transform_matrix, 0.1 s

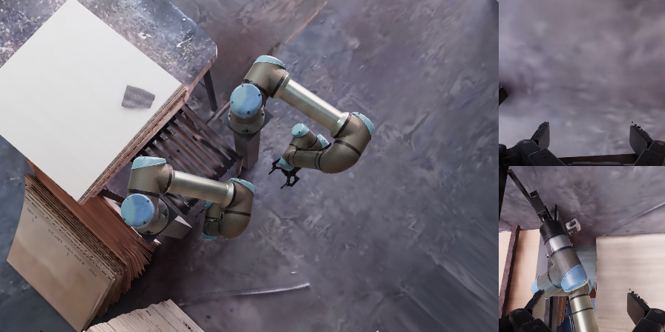R -240 -229 -417, 14 91 -39, -99 15 -1, 88. L -50 -1 -734, 44 0 -90, 3 100 1, 88. Camera -397 125 1797, 13 -14 -98, -73 -68 0
right matrix: -0.050 -0.989 0.138 -0.240 -0.384 0.147 0.912 -0.229 -0.922 -0.007 -0.387 -0.417; gripper: 0.088
left matrix: -0.900 0.028 0.435 -0.050 0.029 1.000 -0.004 -0.001 -0.435 0.009 -0.900 -0.734; gripper: 0.088

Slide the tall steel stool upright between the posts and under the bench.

right matrix: -0.050 -0.989 0.138 -0.240 -0.384 0.146 0.912 -0.229 -0.922 -0.007 -0.387 -0.417
left matrix: -0.897 0.027 0.441 -0.040 0.030 1.000 -0.001 0.001 -0.441 0.012 -0.898 -0.734
